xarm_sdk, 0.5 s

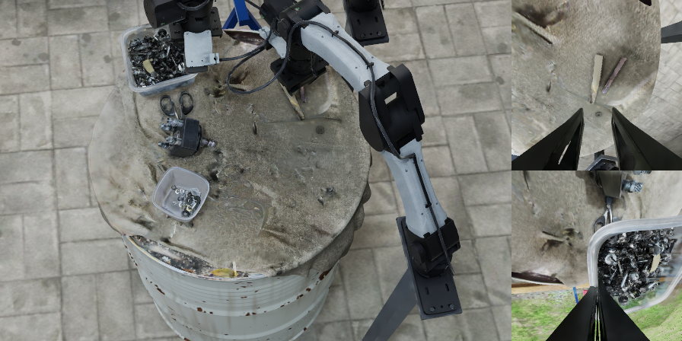R 399 -182 130, 16 0 -99, 99 4 16, 2. L 192 -86 79, -1 2 -100, -90 -43 0, 40. Camera 409 686 1533, -6 -38 -92, -99 16 0
right.set_servo_cartesian([399.3, -181.9, 129.9, 170.7, 0.5, 92.5])
right.set_gripper_position(19)
left.set_servo_cartesian([192.0, -85.9, 79.3, -179.9, 1.2, -64.6])
left.set_gripper_position(348)

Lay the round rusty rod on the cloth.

right.set_servo_cartesian([399.3, -181.9, 129.9, 170.7, 0.4, 92.4])
right.set_gripper_position(0)
left.set_servo_cartesian([168.7, -119.6, 33.7, -180.3, 1.3, -89.4])
left.set_gripper_position(288)
